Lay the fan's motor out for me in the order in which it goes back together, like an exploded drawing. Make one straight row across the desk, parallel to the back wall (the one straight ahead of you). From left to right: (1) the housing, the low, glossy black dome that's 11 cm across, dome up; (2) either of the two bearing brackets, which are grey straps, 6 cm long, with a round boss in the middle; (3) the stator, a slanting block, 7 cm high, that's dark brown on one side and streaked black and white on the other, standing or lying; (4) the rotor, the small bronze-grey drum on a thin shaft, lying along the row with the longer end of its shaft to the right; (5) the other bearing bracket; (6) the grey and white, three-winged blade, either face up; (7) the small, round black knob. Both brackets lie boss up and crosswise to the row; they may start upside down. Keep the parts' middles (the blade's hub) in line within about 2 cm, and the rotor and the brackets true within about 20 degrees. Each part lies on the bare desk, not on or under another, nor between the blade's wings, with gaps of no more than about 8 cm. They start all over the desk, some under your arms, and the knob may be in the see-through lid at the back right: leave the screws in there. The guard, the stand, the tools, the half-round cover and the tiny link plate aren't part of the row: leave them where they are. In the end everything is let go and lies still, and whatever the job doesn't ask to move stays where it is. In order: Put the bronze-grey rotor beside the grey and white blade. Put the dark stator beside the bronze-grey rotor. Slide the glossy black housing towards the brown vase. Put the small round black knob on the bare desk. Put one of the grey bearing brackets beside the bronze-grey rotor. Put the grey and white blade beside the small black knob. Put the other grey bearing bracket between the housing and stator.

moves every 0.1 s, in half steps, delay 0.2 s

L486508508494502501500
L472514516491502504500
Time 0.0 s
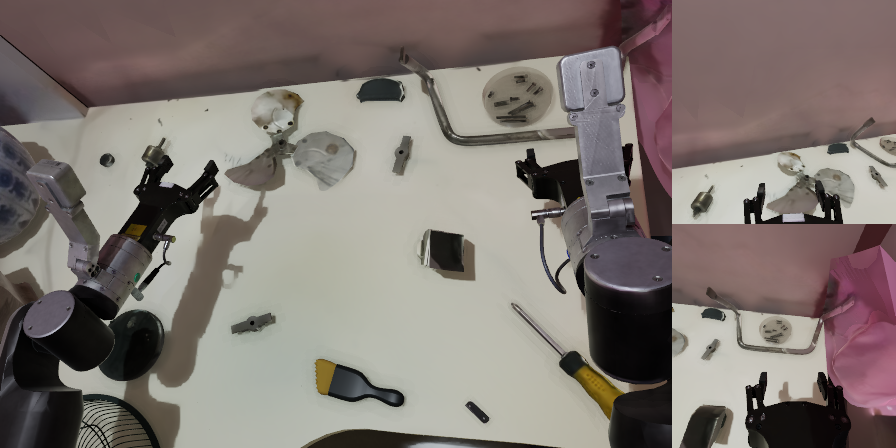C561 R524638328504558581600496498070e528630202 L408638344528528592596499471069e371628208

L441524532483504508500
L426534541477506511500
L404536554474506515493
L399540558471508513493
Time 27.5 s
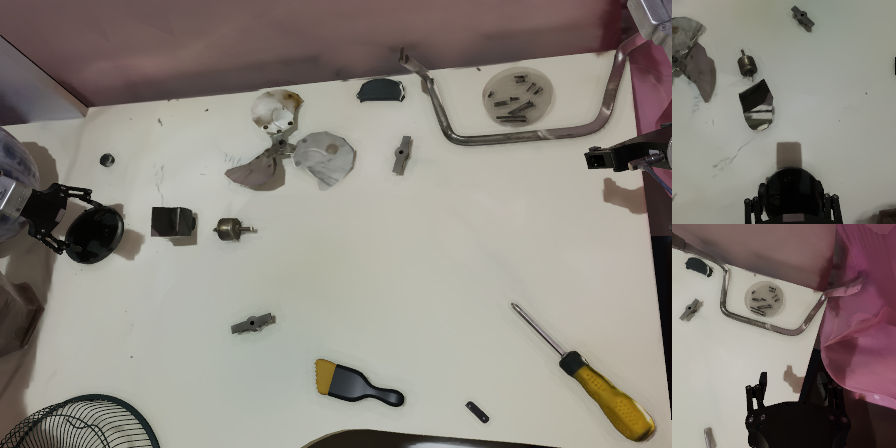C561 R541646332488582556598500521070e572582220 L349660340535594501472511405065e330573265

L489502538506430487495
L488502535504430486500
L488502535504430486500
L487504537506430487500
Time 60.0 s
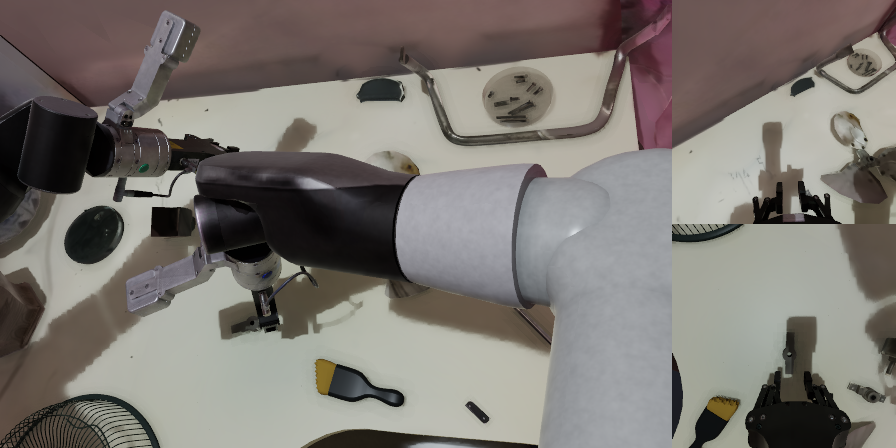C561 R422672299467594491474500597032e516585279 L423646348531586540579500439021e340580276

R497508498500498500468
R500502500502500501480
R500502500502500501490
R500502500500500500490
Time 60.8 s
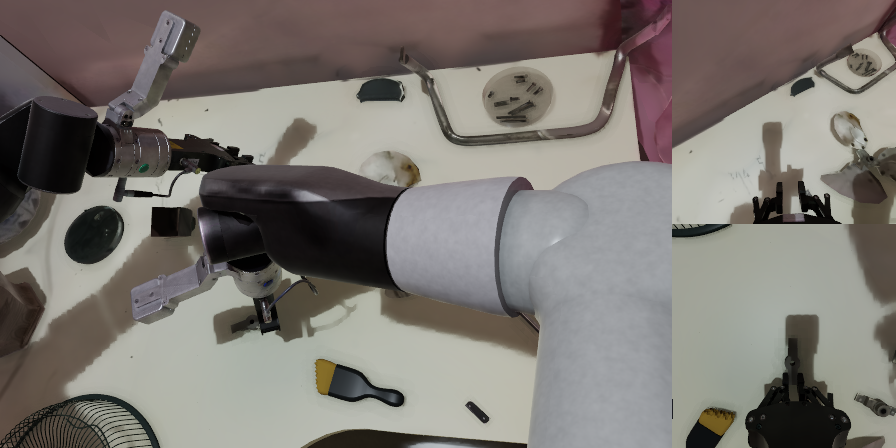C561 R422673298468594491473500596011e515586279 L423646348531586540579500439021e340580276

R500456507
R499472506
R498486503
R499494502
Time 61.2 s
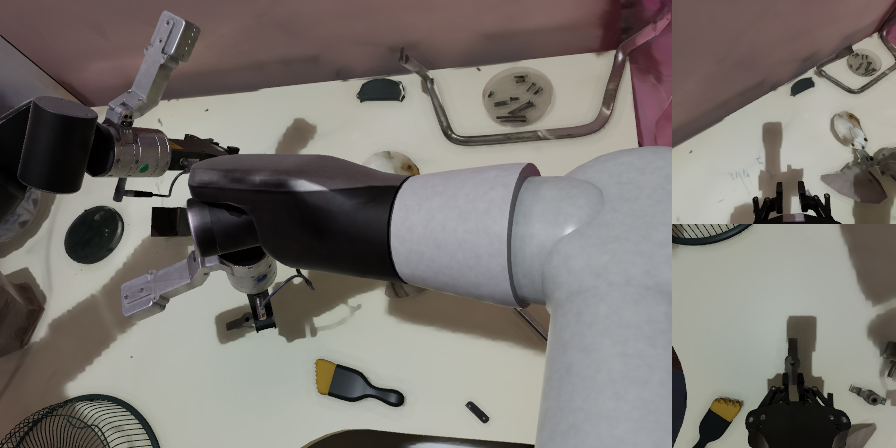C561 R422667298468594491473500596012e516584279 L423646348531586540579500439021e340580276

R499494502
R499494502
R499494502
R499496502
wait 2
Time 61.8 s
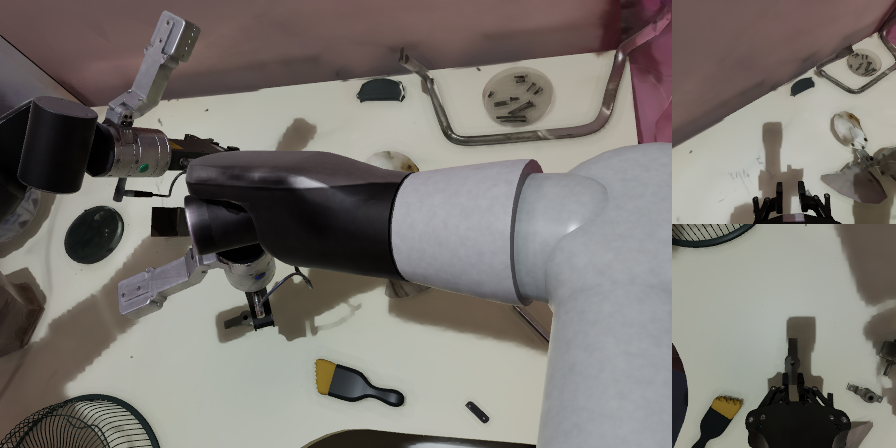C561 R422666298468594491473500596012e517583279 L423646348531586540579500439021e340580276

hold
R506482501495502504490
R512464503491504506490
R519450507478516521490
R522444506462524535490
R531450510451532542490 Le500484504
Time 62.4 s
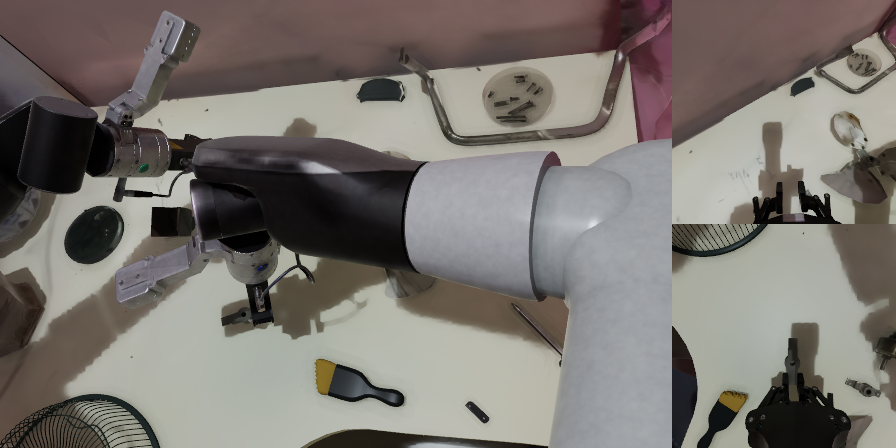C561 R423659298460590484477506597012e522584278 L423646348531586540579500439021e340580276

R530454512448534543490 Le499482506
R531458510448534543490 L496498502
R530456509447534545490
R531458507447534545490
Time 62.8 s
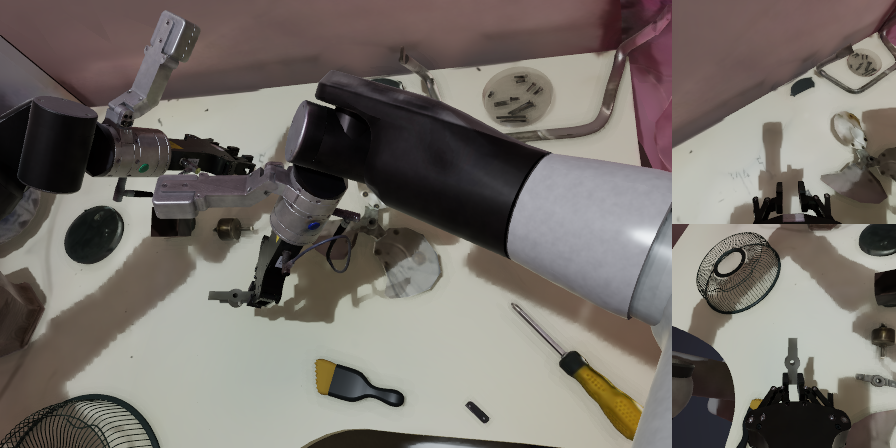C561 R429645299425558467492541591012e536591269 L423646348531586540579500439021e340578277

R531458507448534543490
R529458506445534544490
R529458506447532545490
R528464503449530541490 Le501484506
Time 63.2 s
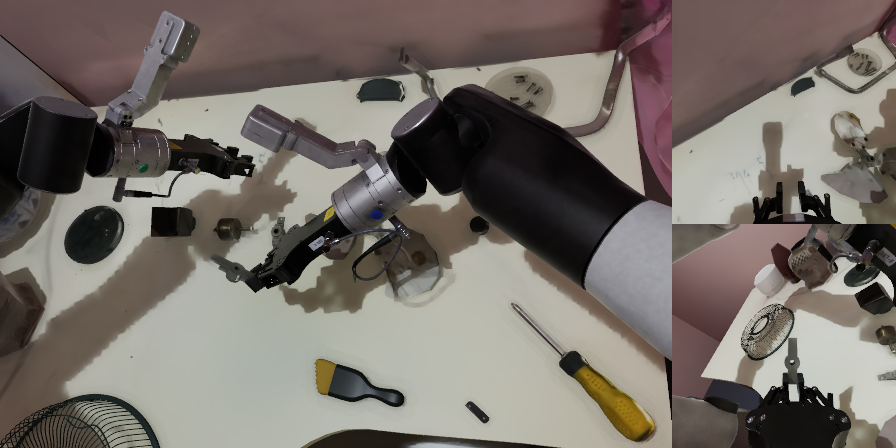C561 R433635301407522471493568573012e542599260 L423646348531587540579500439021e340578277

R528466503453528539490 Le501484506
R519478500464520527490
R513488498474514519490
R507494497488506509490 L502496485500498488500
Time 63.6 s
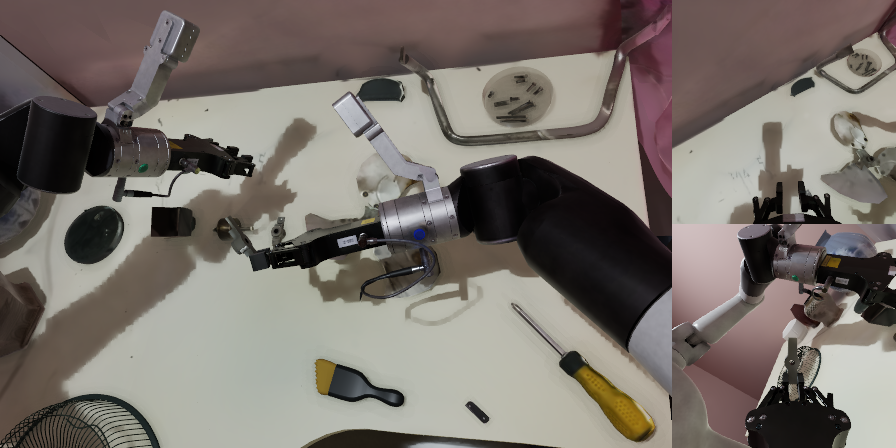C561 R438626302401488488484585551012e546606250 L423646348531586540579500439021e339576276

R502504497 L504490474500496477500
L500482451500490458505
L504474432502488443505
L497474416502486436508
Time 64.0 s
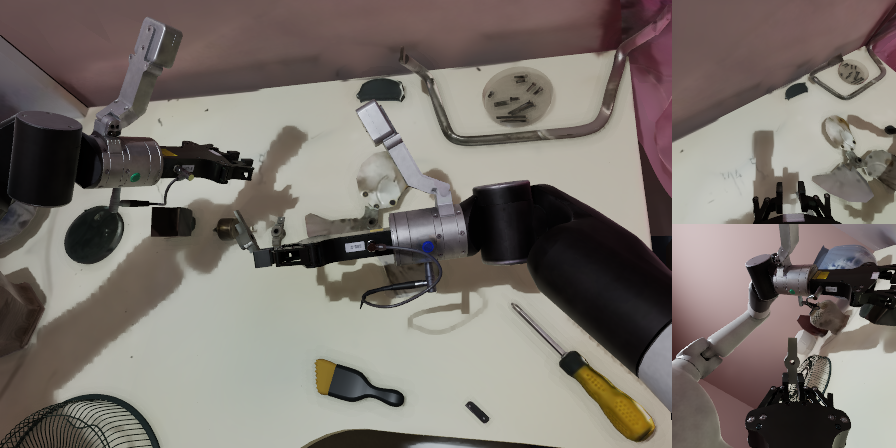C561 R439625302402484492481587546012e547608247 L426643343545579542579486441022e334575269

L499472410500484432506
L498476407498484431508
L499478406499484429506
L499478406497484428508
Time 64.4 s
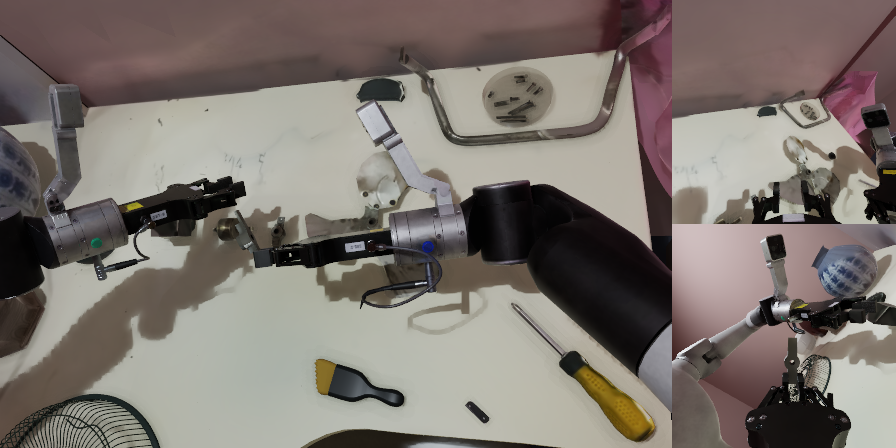C561 R439625302402484492482587546012e547608247 L427633325576540551564444448033e323572250

L499480406496484430505
L500482411497486435507
L506484414496488437505
L504492439496490453505
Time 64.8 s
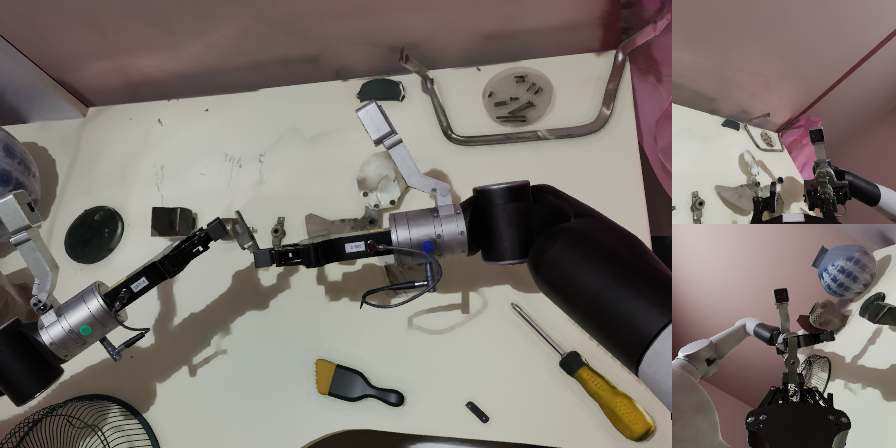C561 R439625302402484492482587546012e547608247 L428626309581502558537421451040e321573245

L506502456497494470500
L501502479499496486500e505528491
L500508493e502512489
L497506501
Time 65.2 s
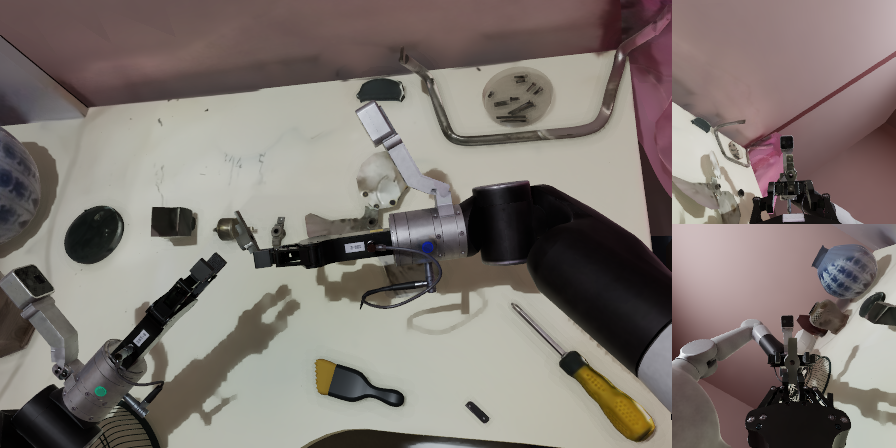C561 R439625302402484492482587546012e547608247 L429623299577482562518413453044e323580246

L499504502
L499504502
L499504502
hold
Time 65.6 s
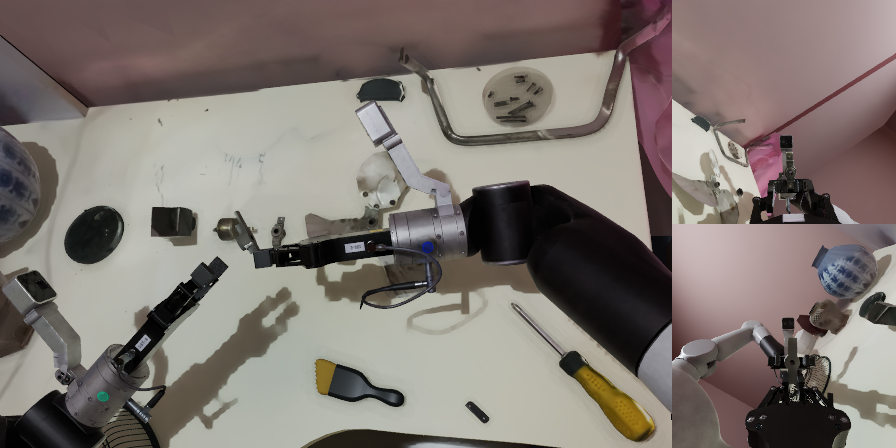C561 R439625302402484492482587546012e547608247 L429624299576483562518413454044e323582245

hold
hold
L510498511
L521496520
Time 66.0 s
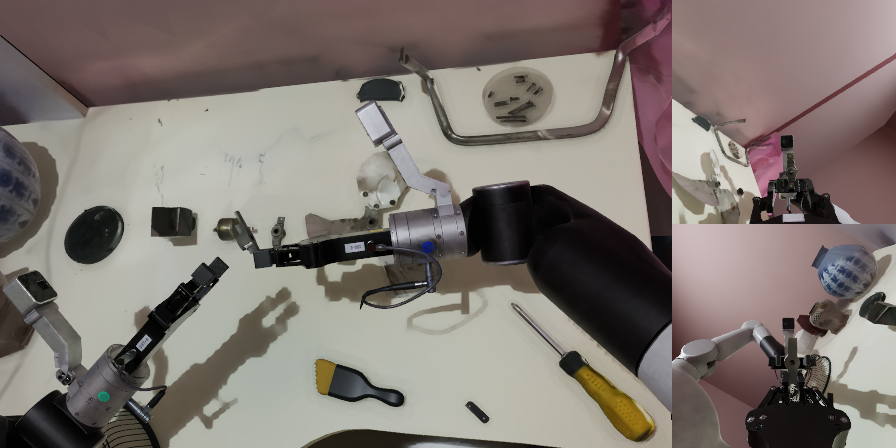C561 R439625302402484492482587546012e547608247 L429624300576483562518413454044e324583245

L534490528
L543488533
L537486527
L528488519
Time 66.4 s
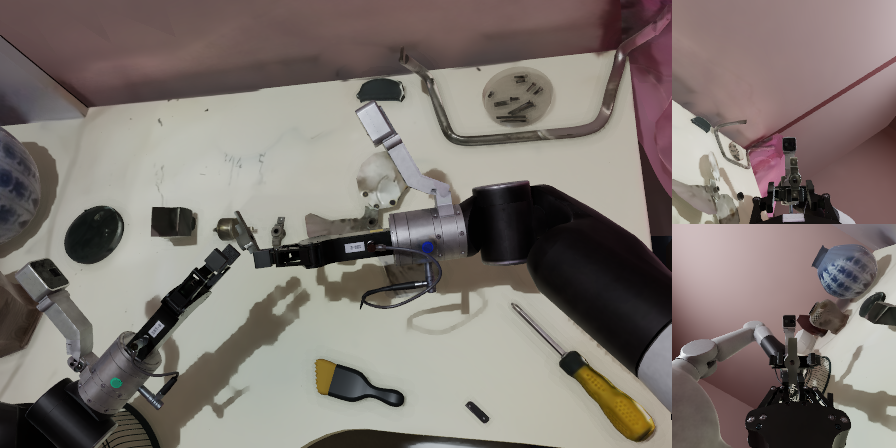C561 R439625302402484492482587546012e547608247 L434624305576484563519413455044e325585247

L513494510500500500460
L505496503500500500460
L500498500500500500468
R501496498 L499502502500500500480
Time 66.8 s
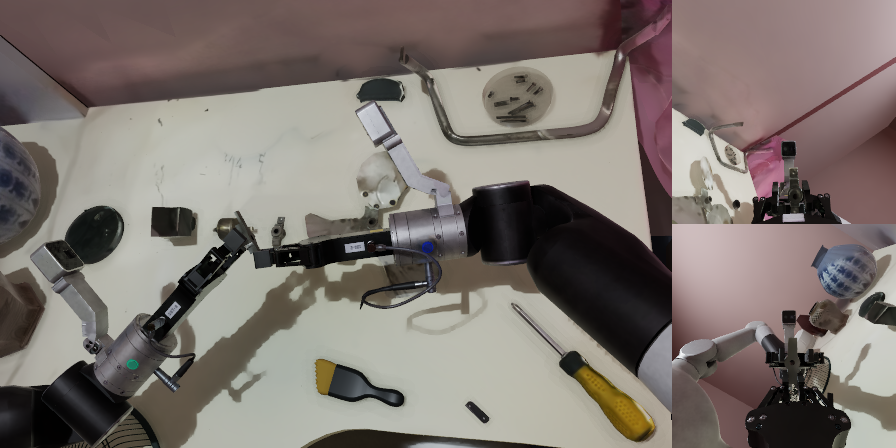C561 R439626302401485492483587546012e547608247 L438622307576483562518413454020e327587249

R501496498 L499502502500500500481
L498504503499500502481
R500496500499500502522 L498504503
R498498499499500502522 L496504502
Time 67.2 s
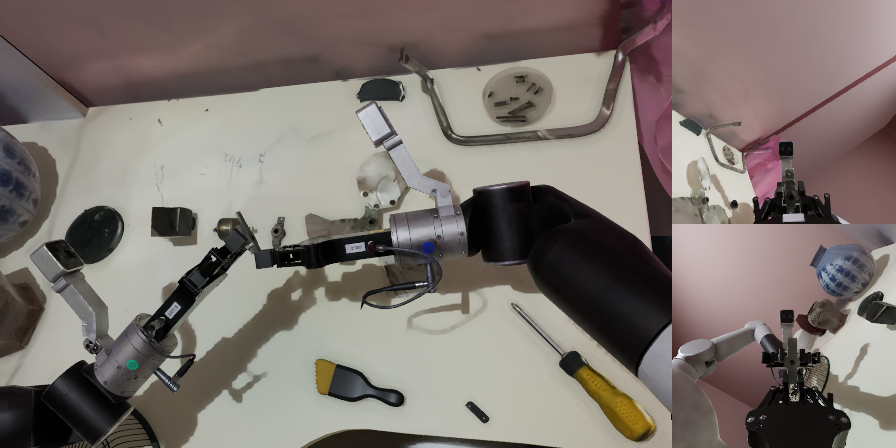C561 R439626302402484492482587546011e547608247 L438621307577483562518413454020e327587249

R498498499500500500518 L497504501
L502498497
R500504500 L504496498
L504496498
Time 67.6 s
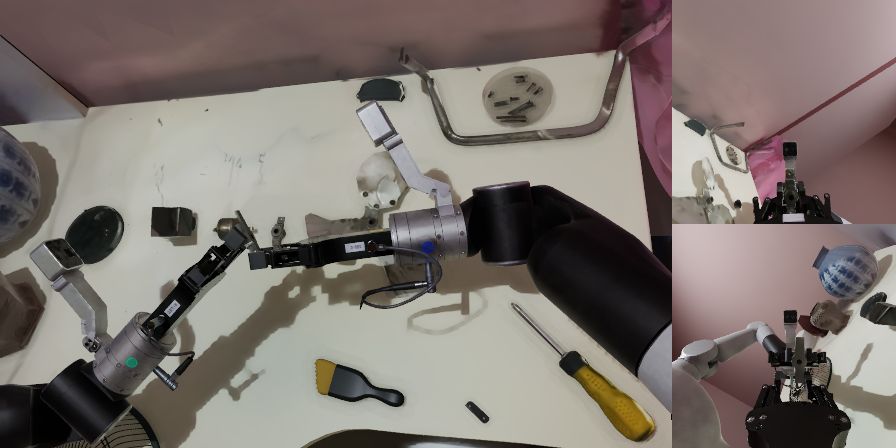C561 R439625302402483492481587546032e547608247 L437623308576484563519413454020e326587249

L502496497
R525508501 L491500488
R549512504 L480502479
R565516509 L482506487
R563516508 L490504496
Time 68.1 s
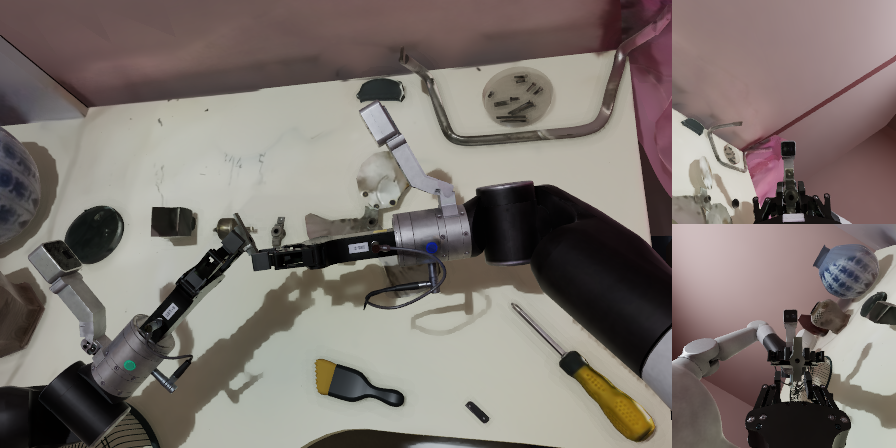C561 R445626302402483491481587546032e548607246 L436622305577483562518413454020e326586249

R539510505 L496500502
R516506505 L496500502
L496500502
L496500502
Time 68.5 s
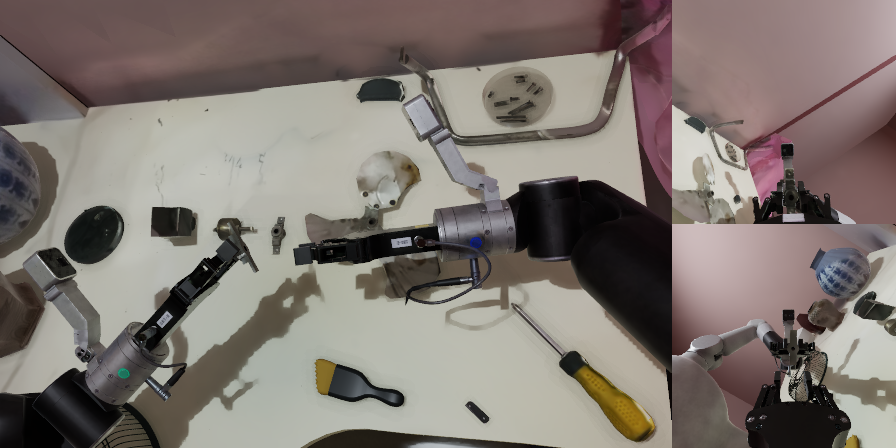C561 R451627303402483492482587546032e551606245 L436623305577483562518413454020e325585248

hold
hold
hold
hold
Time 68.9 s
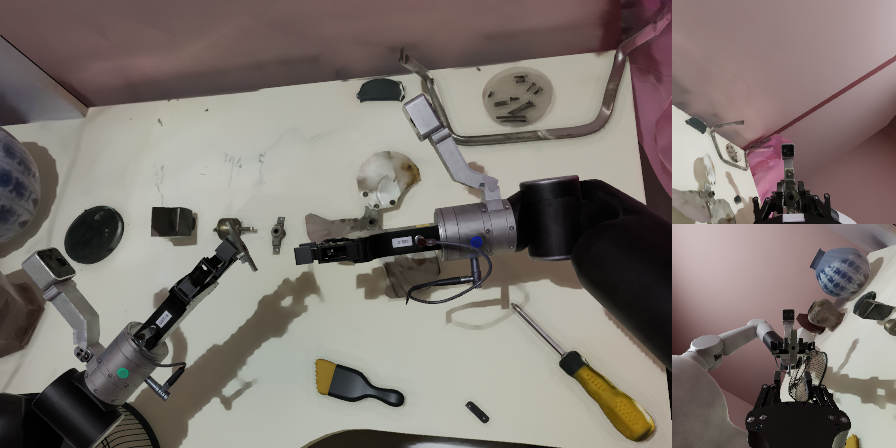C561 R451627303402484492482587546032e551606245 L435623305577484562519413454020e325584247

L482510510496500510490
L463518518492500521490
L430532534485498540490
L408540547479498553490
L387542558479498562490
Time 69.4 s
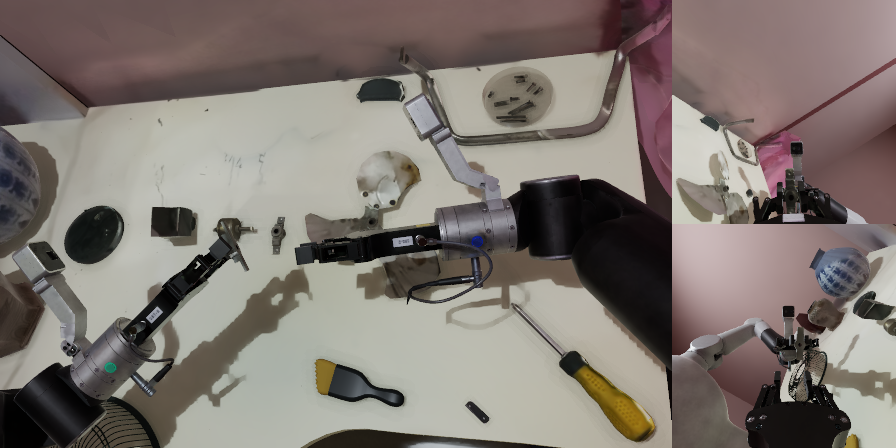C561 R451627303402484492482587546032e551606245 L426629309578506563536414463020e322573243

L382542562478498566490
L379540564478498566490
L381536563479500565490
L377540567478498566490
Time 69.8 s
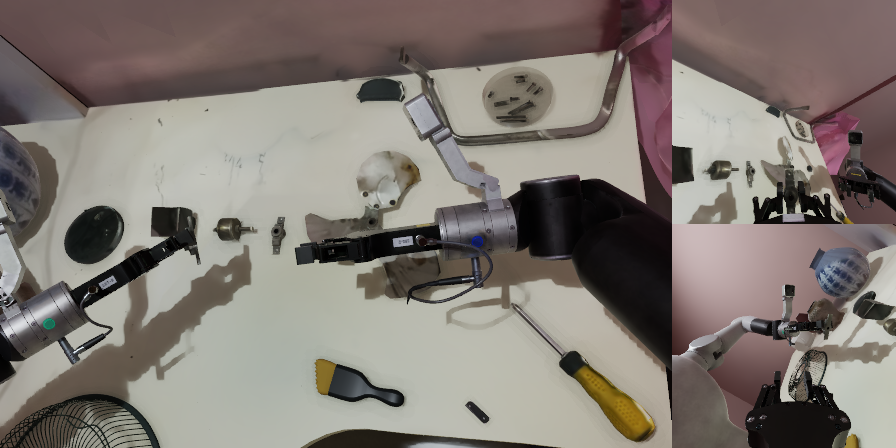C561 R451627303402484492482587546032e551606245 L402640320564553556573435478020e319560238

L380540570478498566490
L387540567477500564490
L391540567477500561490
L404558561481498554490
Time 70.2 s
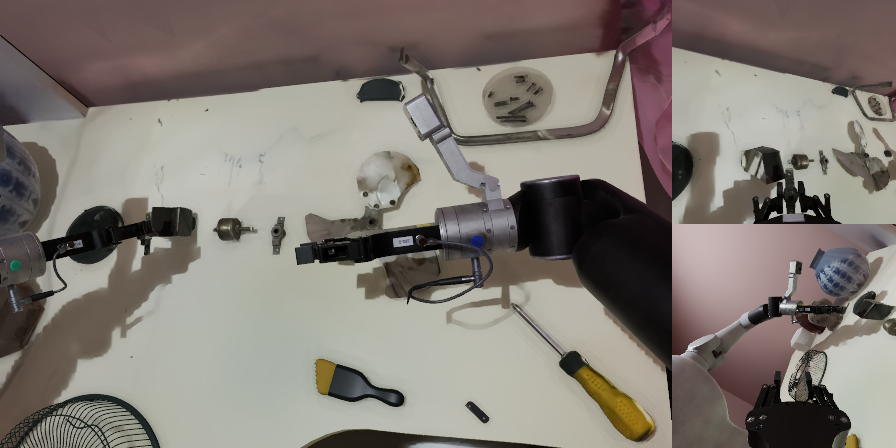C561 R451627303402484492482587546032e551606245 L380650330533583545594470486020e320562241

L420576554483500546490
L459588529489500526490e527568547
L493584512496500507490e521556522
L503570495
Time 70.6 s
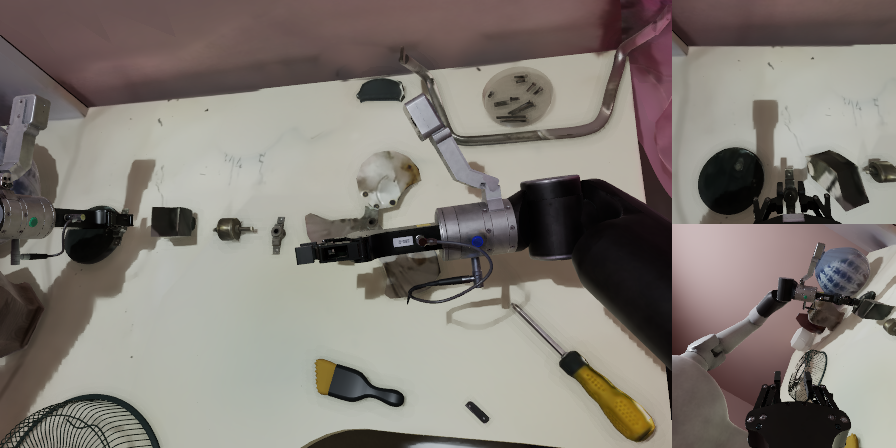C561 R451627303402484492482587546032e551606245 L363663340504594535599500488020e323574252

L500548496
L500522500500498500517
L498508499500498500517
L498504499500500500513
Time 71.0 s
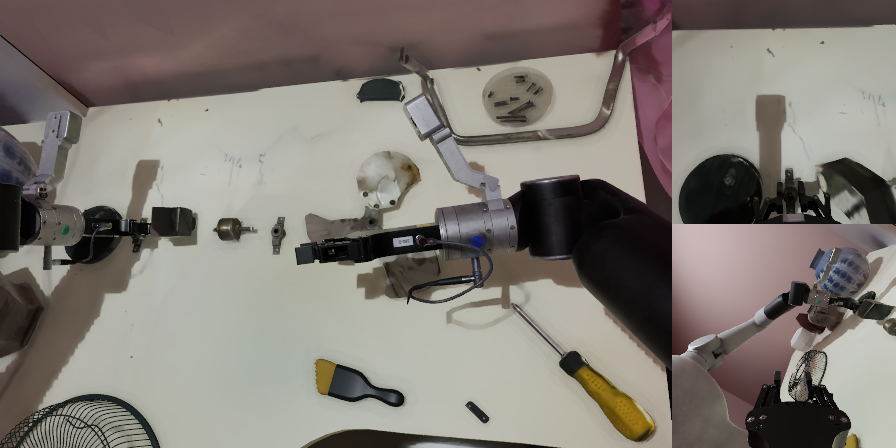C561 R451627303402484492482587546032e551606245 L363673340504594534599500488027e326580254

hold
L497502498
L497502498
hold
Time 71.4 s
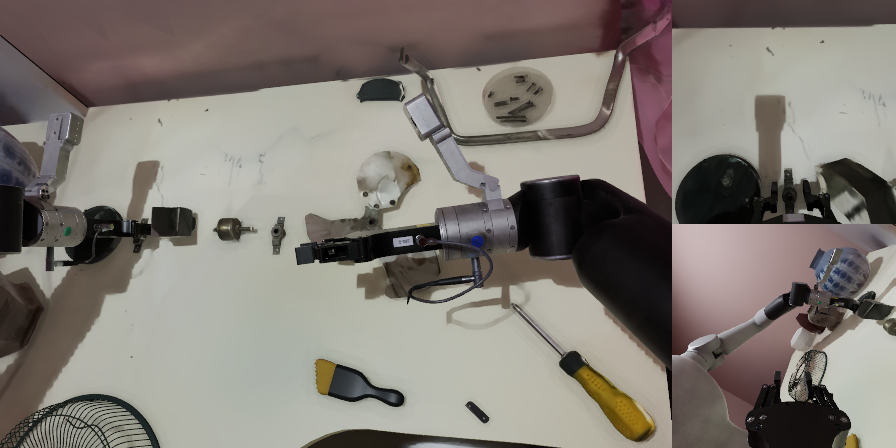C561 R451627303402484492482587546032e551606245 L363673339504594534599500488035e326579254

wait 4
R500500500500500500538 L499484497
R500500500500500500538 L499468494
R500500500500500500526 L500432493500500500507
R500500500500500500507 L501408491500500500507
L501394498503500499524
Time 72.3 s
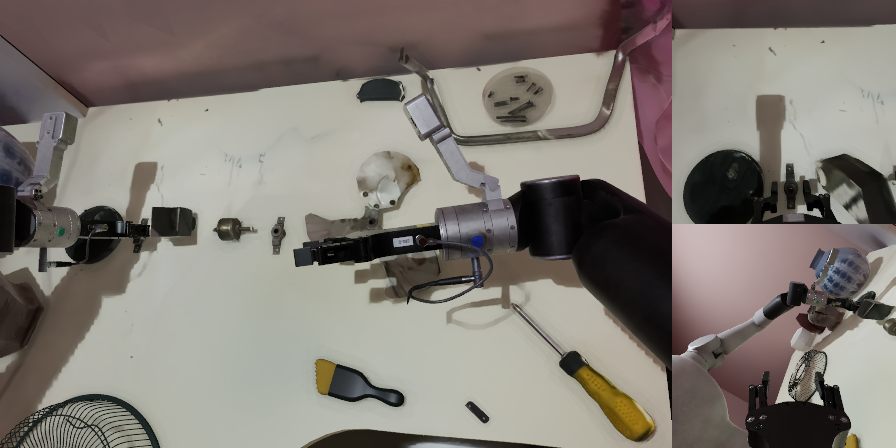C561 R451627303402484492482587546069e551606245 L363665337504594533599500489039e324576252

L500396500503502499521
L501418503503502499521
L501442506503500499511
L503472502502500501506
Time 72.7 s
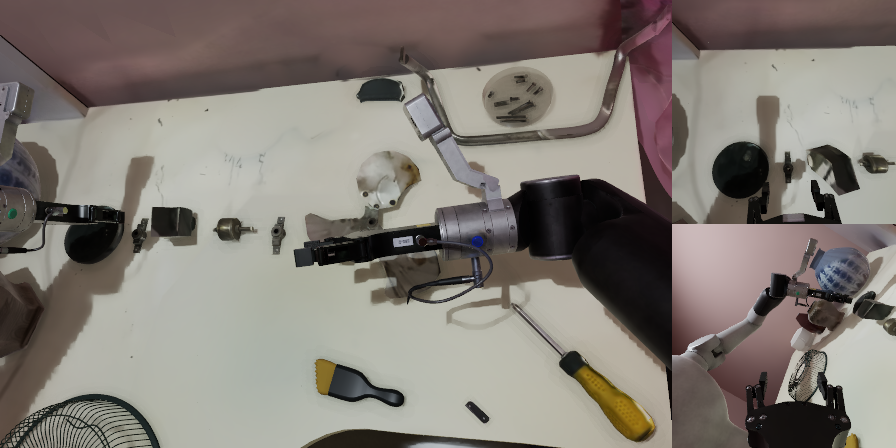C561 R451627303402484492482587546069e551606245 L362649337504594533599500489063e322570249

L503488502
L504498500
hold
hold
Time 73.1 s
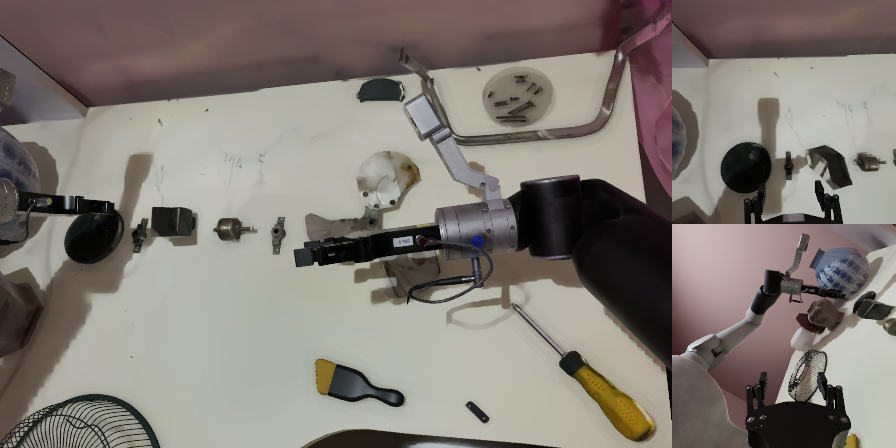C561 R451627303402484492482587546069e551606245 L362645337503594534599501489068e321569248

hold
hold
hold
hold
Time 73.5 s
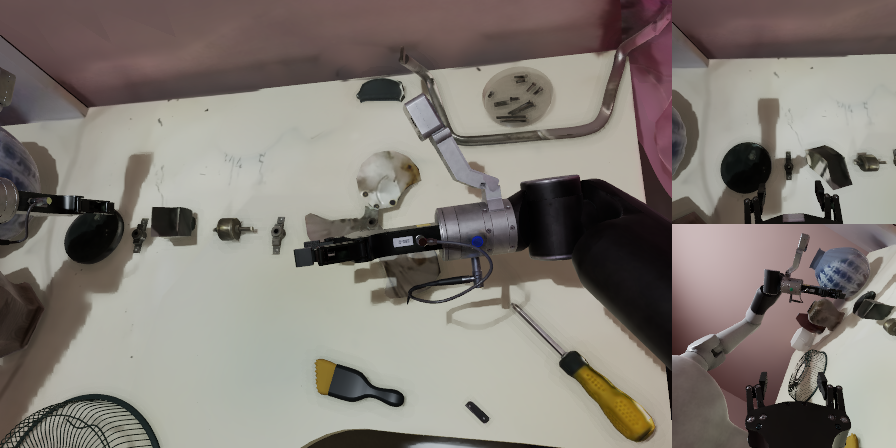C561 R451627303402484492482587546069e551606245 L362645337503594534599501489068e321569248

hold
hold
hold
hold
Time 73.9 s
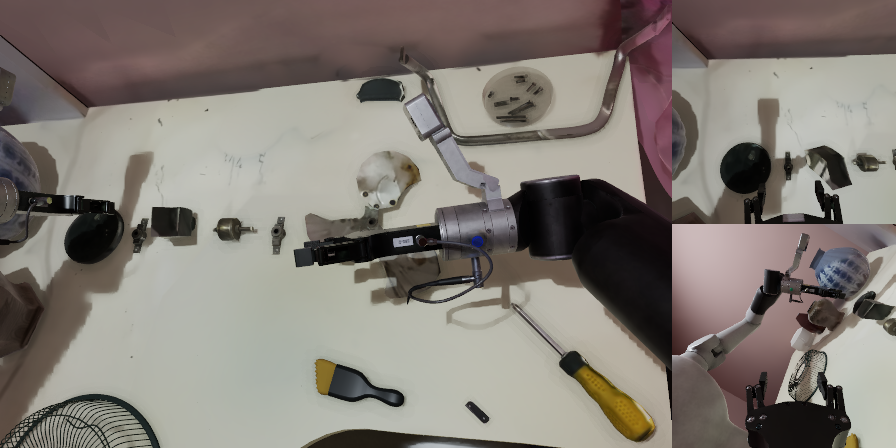C561 R451627303402484492482587546069e551606245 L363645337503594534599501489068e321569248

hold
hold
hold
hold
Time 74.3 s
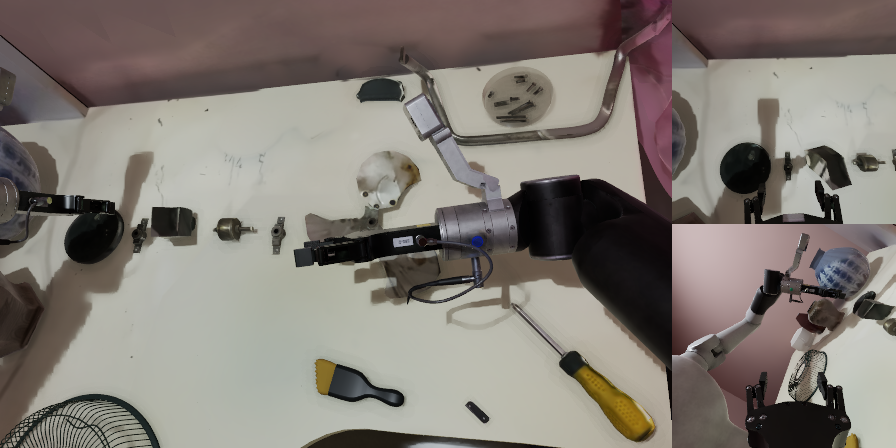C561 R451627303402484492482587546069e551606245 L363645337503594534599501489068e321569248

done
